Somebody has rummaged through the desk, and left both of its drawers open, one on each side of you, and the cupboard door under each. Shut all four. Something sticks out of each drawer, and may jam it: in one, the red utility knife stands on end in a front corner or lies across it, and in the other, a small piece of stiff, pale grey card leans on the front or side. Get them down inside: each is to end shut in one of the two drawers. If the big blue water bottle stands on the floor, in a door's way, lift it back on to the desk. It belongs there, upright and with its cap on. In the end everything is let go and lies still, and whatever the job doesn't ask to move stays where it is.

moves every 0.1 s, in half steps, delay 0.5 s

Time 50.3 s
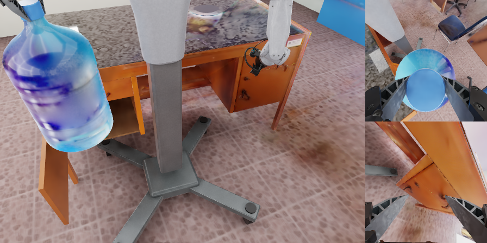C544 R598672532501567574551436557082e591554505 L400571426539592490474500403062e426462469

L464460476506502518490
L459454474506500520490e519498498
L457450474506500520490e514498501
L459448471504502519490
L457450474506504520490
L456450476506504520490
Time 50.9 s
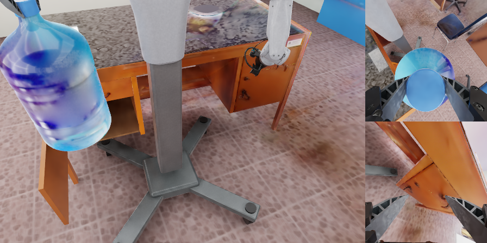C544 R598672532501567574551436557082e591554505 L397566422533594490473500404062e429461467

L452448483507506522490
L452446487509508525490
L450446495509510525490
L449446499509512525490
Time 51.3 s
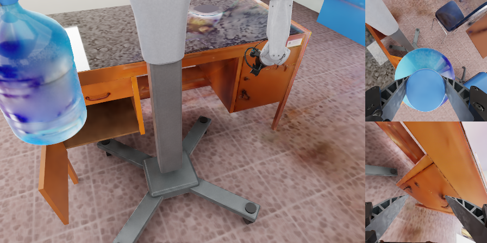C544 R598672532501567574551436557082e591554505 L389556417521598493471500404062e433460465

L448448511511518525490
L451450518511520523490
L452454530511522523490
L452458541513524523490
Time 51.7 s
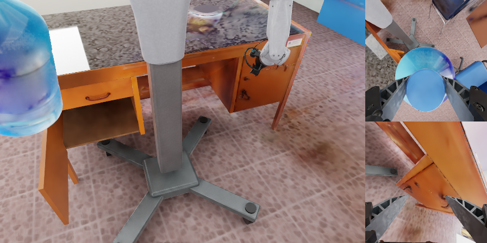C544 R598672532501567574551436557082e591554505 L380545414506600498466500406062e438459460

L456464550514526521490
L461468555513526517490
L464472560513526515490
L468476563513528515490
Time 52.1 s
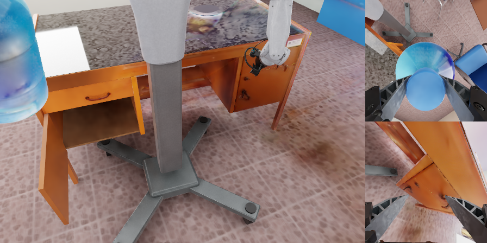C544 R598672532501567574551436557082e591554505 L370536418491599505453500412062e443459456

L471480565513528515490e514500472
L473482568512526513490e510500472
L476482571512526511490
L479484569512526511490
